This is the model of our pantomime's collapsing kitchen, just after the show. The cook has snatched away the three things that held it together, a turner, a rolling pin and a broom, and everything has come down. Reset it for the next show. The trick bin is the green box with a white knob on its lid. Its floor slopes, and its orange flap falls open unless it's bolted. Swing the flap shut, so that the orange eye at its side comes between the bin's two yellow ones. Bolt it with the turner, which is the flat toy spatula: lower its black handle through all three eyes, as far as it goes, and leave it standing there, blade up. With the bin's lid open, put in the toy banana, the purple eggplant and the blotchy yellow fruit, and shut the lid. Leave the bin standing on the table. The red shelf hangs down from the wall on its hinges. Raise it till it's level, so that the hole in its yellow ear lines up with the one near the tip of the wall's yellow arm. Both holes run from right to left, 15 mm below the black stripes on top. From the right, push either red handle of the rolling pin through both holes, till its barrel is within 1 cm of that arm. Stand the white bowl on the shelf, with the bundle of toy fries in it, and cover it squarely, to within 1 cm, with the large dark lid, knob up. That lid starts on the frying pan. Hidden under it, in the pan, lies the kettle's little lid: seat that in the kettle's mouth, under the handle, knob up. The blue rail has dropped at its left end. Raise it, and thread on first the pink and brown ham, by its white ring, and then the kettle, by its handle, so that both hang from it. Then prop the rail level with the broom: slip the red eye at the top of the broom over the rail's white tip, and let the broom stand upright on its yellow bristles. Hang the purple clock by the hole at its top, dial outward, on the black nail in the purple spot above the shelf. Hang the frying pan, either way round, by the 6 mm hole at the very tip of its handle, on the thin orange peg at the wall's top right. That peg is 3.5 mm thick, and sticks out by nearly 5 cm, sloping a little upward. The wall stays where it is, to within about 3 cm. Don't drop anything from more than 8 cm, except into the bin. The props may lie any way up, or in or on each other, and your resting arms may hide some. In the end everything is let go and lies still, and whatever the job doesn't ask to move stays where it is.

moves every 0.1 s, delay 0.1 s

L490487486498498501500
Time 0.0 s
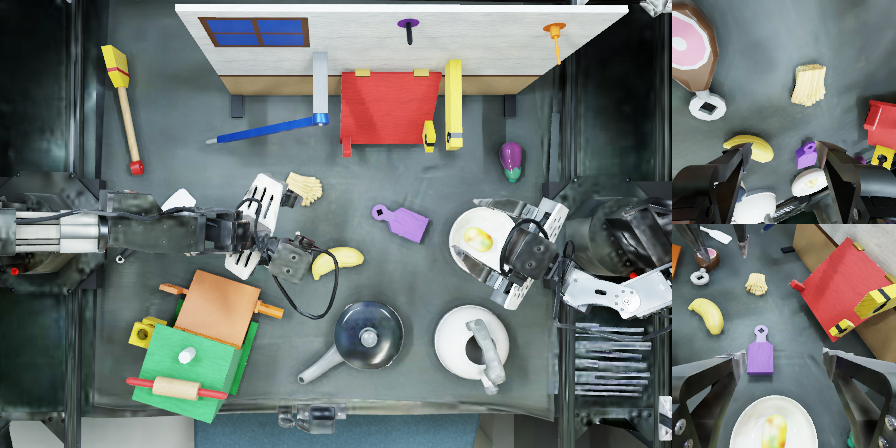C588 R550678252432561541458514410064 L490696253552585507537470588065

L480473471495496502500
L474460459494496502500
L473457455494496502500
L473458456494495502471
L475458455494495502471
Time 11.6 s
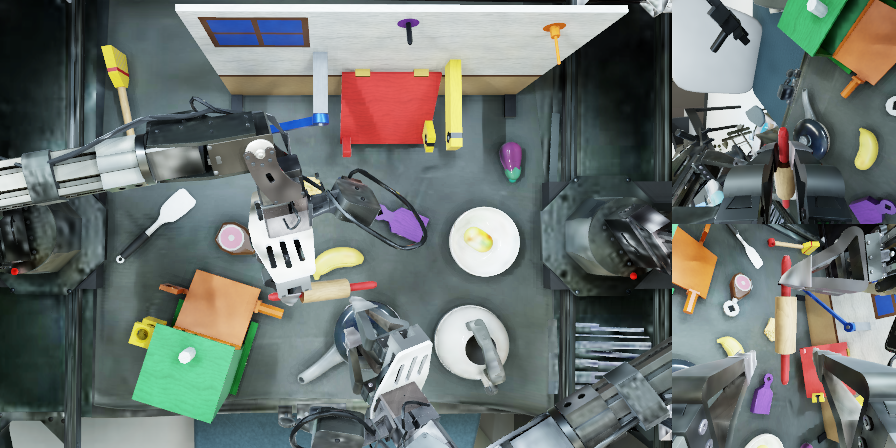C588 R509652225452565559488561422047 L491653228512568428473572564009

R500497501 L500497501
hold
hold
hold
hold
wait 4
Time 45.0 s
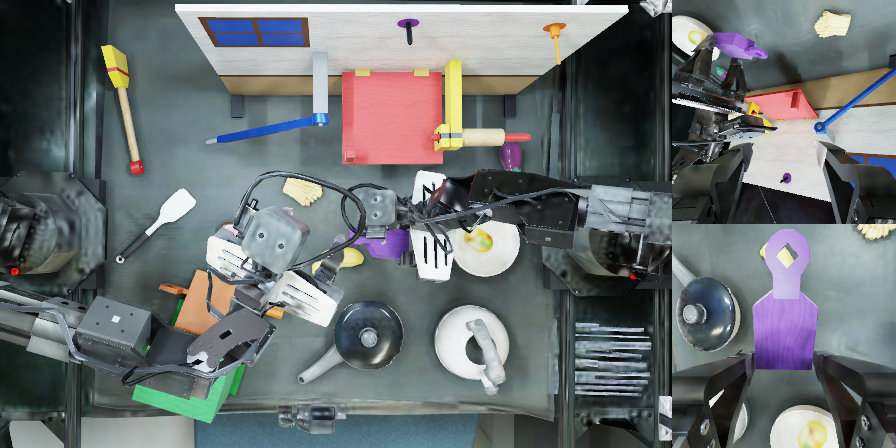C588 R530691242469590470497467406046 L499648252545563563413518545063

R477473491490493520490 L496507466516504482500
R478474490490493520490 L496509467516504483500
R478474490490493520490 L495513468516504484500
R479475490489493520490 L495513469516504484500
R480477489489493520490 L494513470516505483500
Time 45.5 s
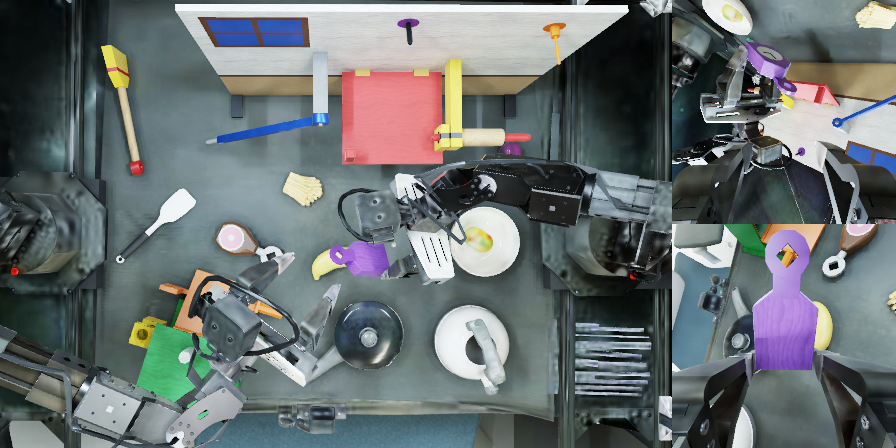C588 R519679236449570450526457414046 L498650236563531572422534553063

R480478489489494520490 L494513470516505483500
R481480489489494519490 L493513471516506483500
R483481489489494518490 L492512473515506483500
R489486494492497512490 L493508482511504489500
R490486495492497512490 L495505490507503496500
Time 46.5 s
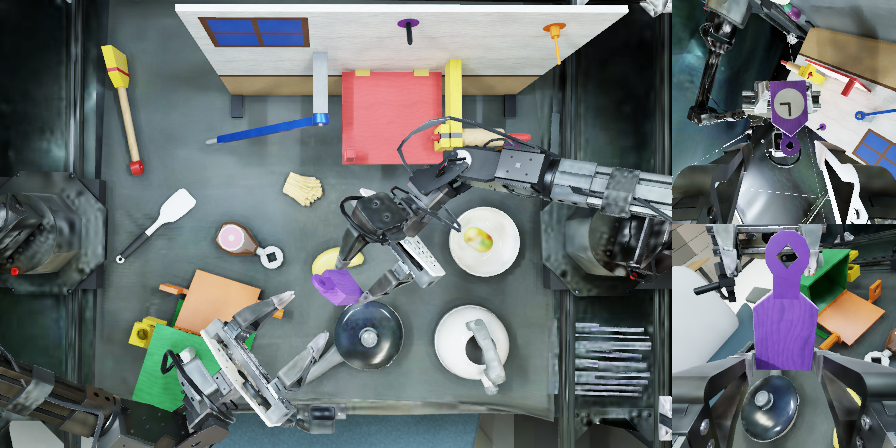C588 R508669228437534430557459429046 L496654224571498570437542565063

R493488498496499509490 L498502499
R492486498496498510490
R493487497496498509490
R493487498496499509490
R495489499497499506490
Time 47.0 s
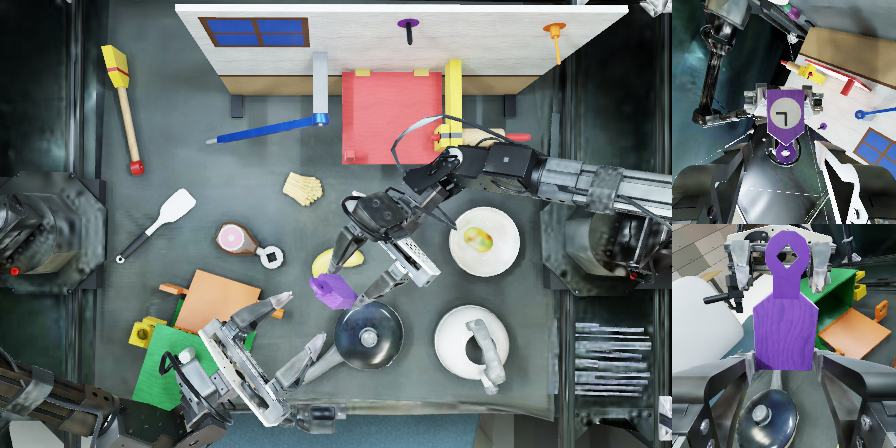C588 R506667226436524427563462432046 L496655224572498569437541566063

R497490499498500504490
R498492500499500503490
R498492500
R499493500
R499492500
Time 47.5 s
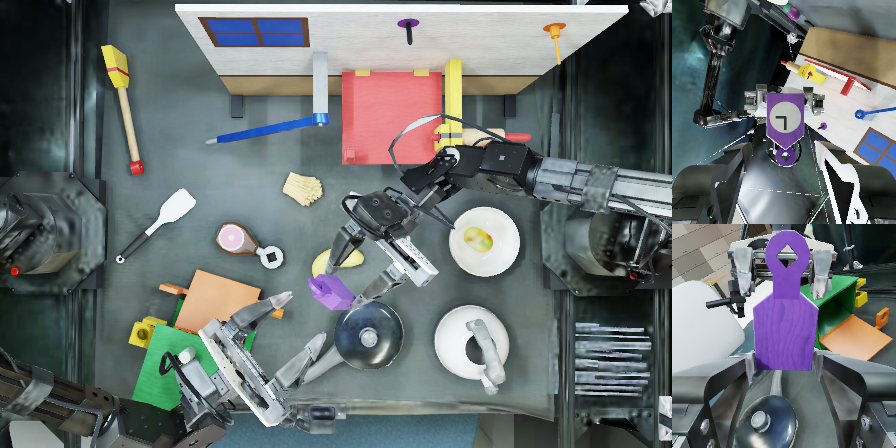C588 R505666226436522427564462433046 L496655224572498569437540566063

R499494500
R499495500
R499496500
R500497500
R500497500
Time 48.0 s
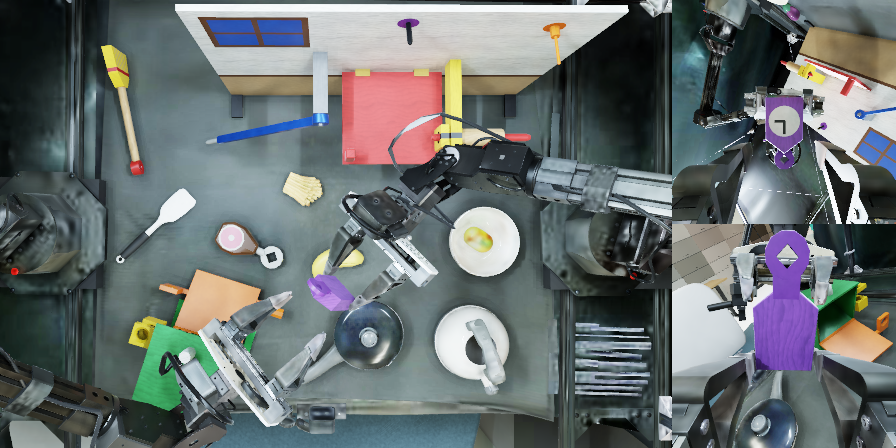C588 R505665226436521426564463433046 L496655224572498569437540566063

R500498500
R501498500
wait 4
L506500506
L512500510
L514500513
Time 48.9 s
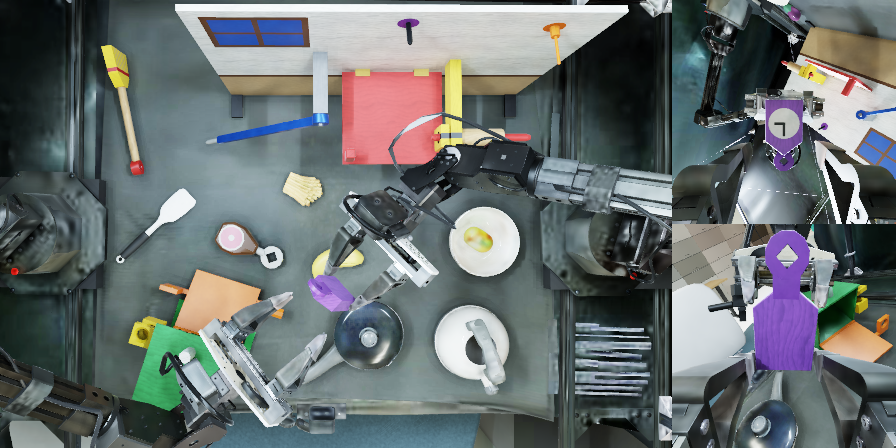C588 R505665226436521426565463433046 L497655224573498569438540567063

L511500512
L510501509
L510500507
L510500507
L510499508
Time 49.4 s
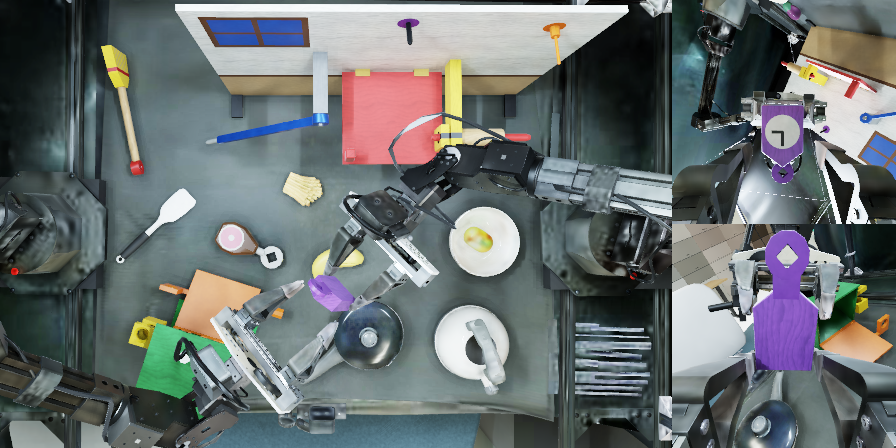C588 R505665226436521426565463433046 L500655228573498569437539567063

L510499508
L510498508
L509498507
L507498504
L505498502
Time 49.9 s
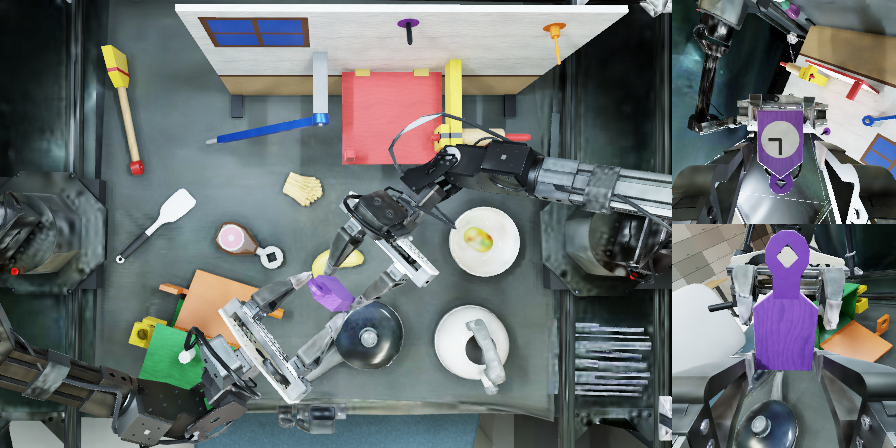C588 R505664226436521426565463433046 L502656230572498569437539567063

L504497501
L504497501
L503499502
L502499501
hold
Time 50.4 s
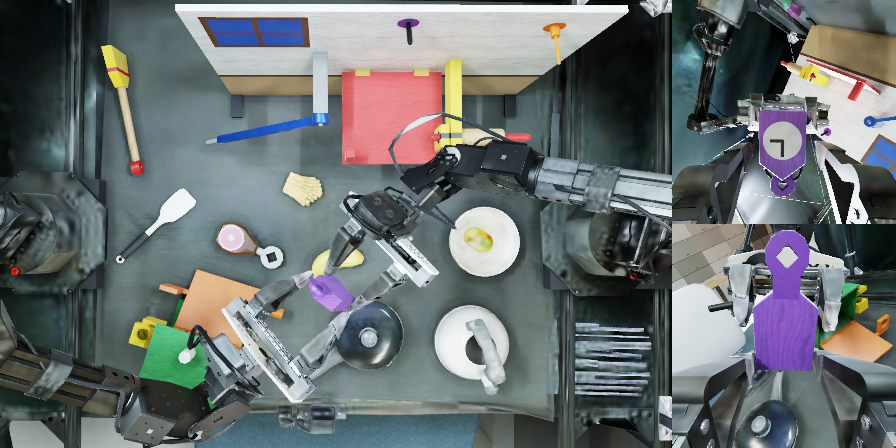C588 R505664226436521426565463433046 L503655231572498569437540567063

hold
hold
L500500500500499500460
L500501500500499500460
L499500501500499500460
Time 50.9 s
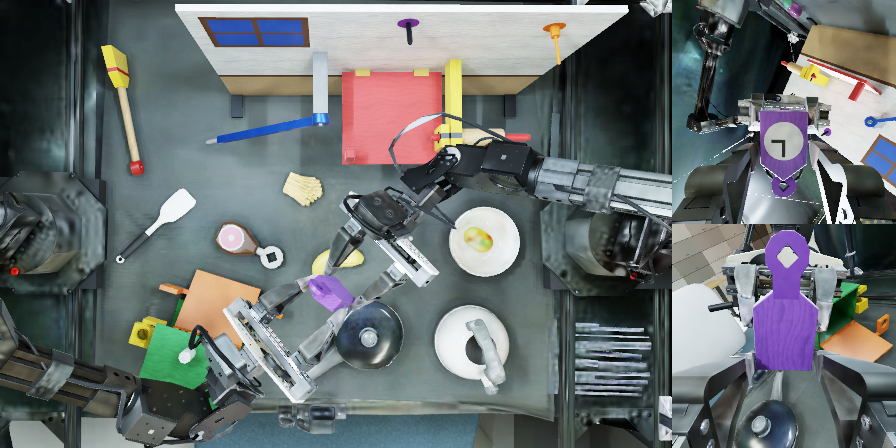C588 R505665226436521426565463433046 L503655231572498569437540567048

L499499501500499500460
L499499501500499500460
L499500501500499500460
hold
hold
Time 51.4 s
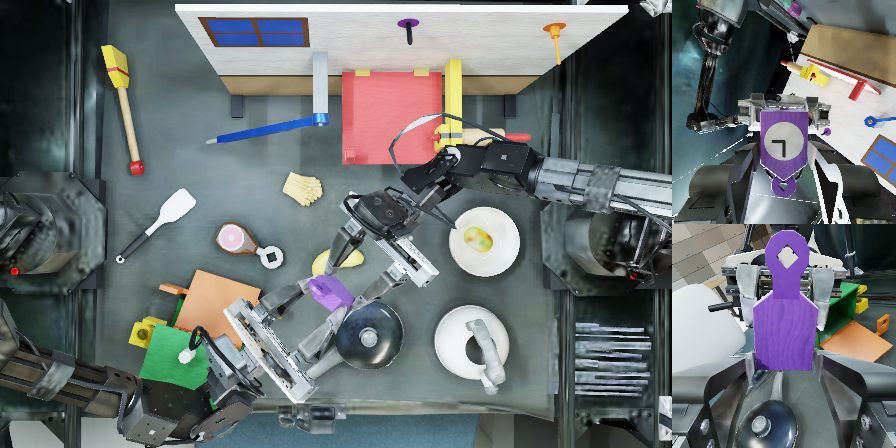C588 R505664226436521426565463433046 L503655231572498570437540566046

hold
hold
R500500500500500500518
R500500500500500500518
R500500500500500500516
R500500500
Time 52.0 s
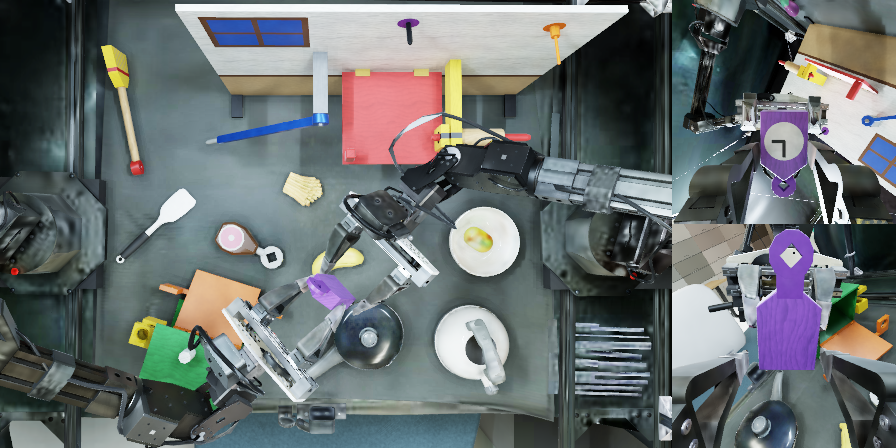C588 R505664226435520426565463433062 L503655231571498571436540565046

hold
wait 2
R510497511
R520494521
R518494522
R525495515
